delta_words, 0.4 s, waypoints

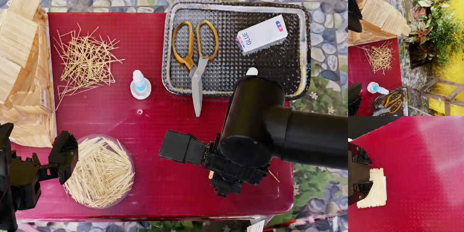R 101 1091 127, -1 100 0, 31 1 95, 0. L -224 873 190, 12 61 78, 99 -1 -15, 82. Camera 1108, 0 97 23, 100 0 0

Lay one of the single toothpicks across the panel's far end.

R away 2 tipaway 0
